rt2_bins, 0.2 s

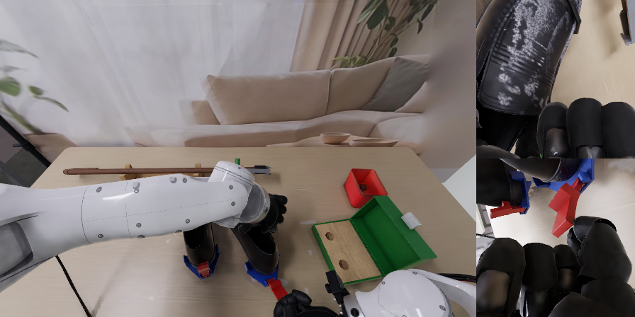R 233 -106 68, 41 17 -90, 35 -94 -2, 0, tips 3 -146 193, 15 -147 189, -4 -124 119, -5 -129 104, 21 -117 96. L 425 -49 102, 9 40 -91, 35 -87 -35, 59, tips -36 117 207, -9 187 201, -4 128 108, 4 136 94, 15 128 80. Camera 161 -10 622, 70 1 -72, 0 -100 -1

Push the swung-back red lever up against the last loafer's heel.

0 136 131 135 125 134 129 255 128 128 128 128 128 128 128 128 128 128 128 128 128 128 128 128 128 128 128 128 128 210 128 128 128 128 128 128 128 128 128 128 128 128 128 128 128
